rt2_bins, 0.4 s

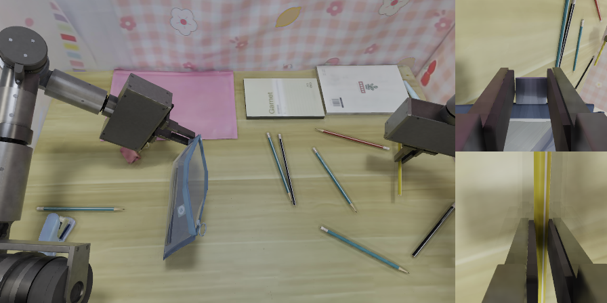R 490 -339 48, 0 0 -100, -34 -94 0, 6. L 533 148 85, -7 -81 -58, 15 -58 80, 17. Camera 212 81 586, 49 -4 -87, -4 -100 2

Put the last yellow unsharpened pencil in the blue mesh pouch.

0 130 134 140 128 128 128 255 128 128 128 128 128 128 255
